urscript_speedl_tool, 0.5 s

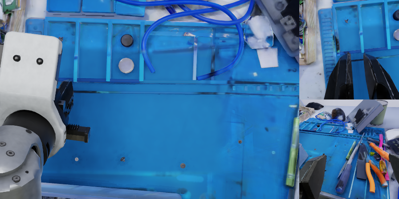R 208 363 -190, -24 28 93, 97 4 24, 80. L -113 456 24, 5 87 49, 99 2 -13, 15. Camera 497, -2 100 1, 100 2 0

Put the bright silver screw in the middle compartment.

speedl(in_tool([0.000, 0.000, 0.000, 0.00, 0.00, 0.00]), a=5) # right
rq_move(0) # right
speedl(in_tool([-0.095, 0.027, -0.037, 0.01, -0.31, -0.01]), a=5) # left
rq_move(196) # left
